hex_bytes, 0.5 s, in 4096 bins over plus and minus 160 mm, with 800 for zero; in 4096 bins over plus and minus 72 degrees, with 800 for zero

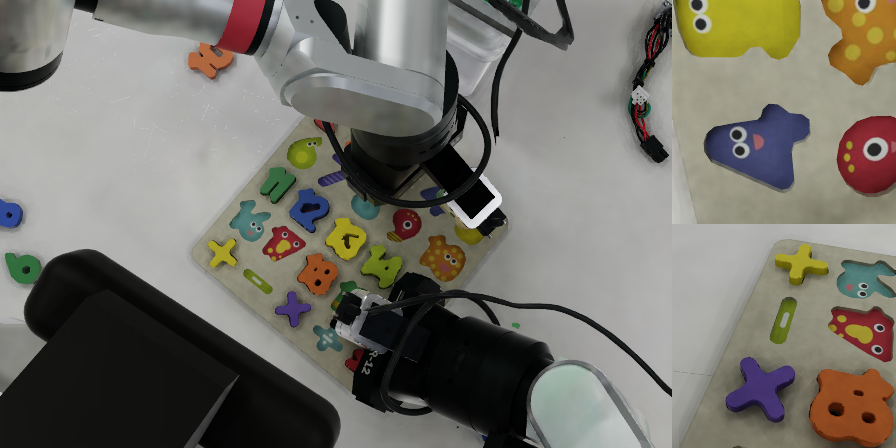R 14 806 53, -75 56 35, 42 0 91, 0. L 66 804 205, 9 99 -11, -72 -1 -69, 36. Camera 826, 0 98 18, 100 0 0

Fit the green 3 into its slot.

800800800800800800FFF7E17FD8058027DA7FBB6D
